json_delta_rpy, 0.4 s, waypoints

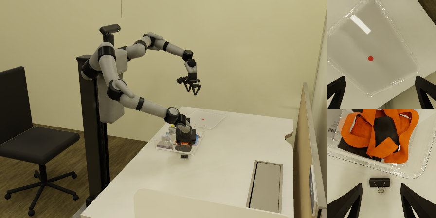R 488 -126 77, -14 44 -89, 95 31 1, 50. L 362 413 196, 0 0 -100, -71 70 0, 89. Camera 943 -1638 850, -34 88 -34, 93 36 0

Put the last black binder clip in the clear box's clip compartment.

{"right": {"position": {"x": -2.7, "y": -1.3, "z": -59.3}, "rotation": {"roll": -0.4, "pitch": -0.1, "yaw": 0.7}, "grip": 0.64}, "left": {"position": {"x": 0.0, "y": 0.1, "z": 0.0}}}
